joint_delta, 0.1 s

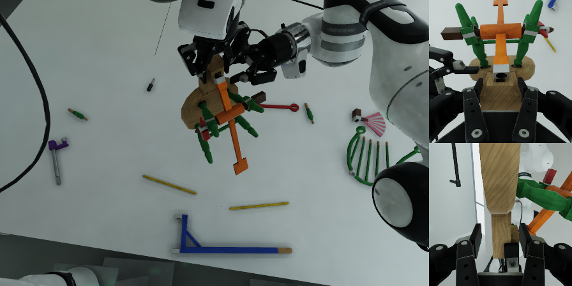R joints 15 43 -2 -66 82 66 68, 538 28 341, -63 77 1, -77 -63 0, 49. L joints -2 9 -43 -81 10 91 101, 496 55 378, 6 2 -100, -61 79 -2, 53. Camera 140 8 756, 45 5 -89, 14 -99 1

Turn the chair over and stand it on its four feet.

R519479500468494519486501 L500500500500500500500460
